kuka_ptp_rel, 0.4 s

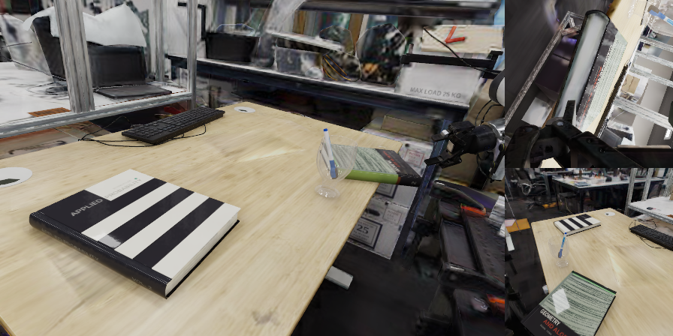R joints -97 47 7 -115 52 103 -91, 199 -393 81, 81 48 -34, 13 42 90, 87. Camera 332 553 346, 36 -83 -43, -89 -44 11

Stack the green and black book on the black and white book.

PTP_REL {A1 -2.15, A2 11.72, A3 0.69, A4 8.10, A5 3.12, A6 -6.79, A7 5.24}
